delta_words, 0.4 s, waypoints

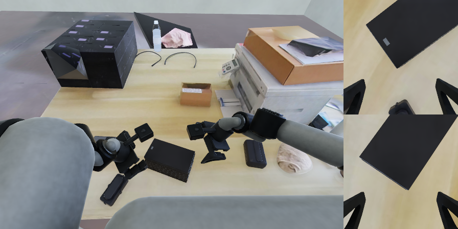R 99 505 323, -49 87 -4, -23 -9 97, 89. L -110 505 293, 37 87 34, 55 10 -83, 89. Base. Camera 621, 0 72 70, 100 0 0

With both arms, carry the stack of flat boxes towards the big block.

R right 0 tipaway 0 open 1 L right 0 B520501500
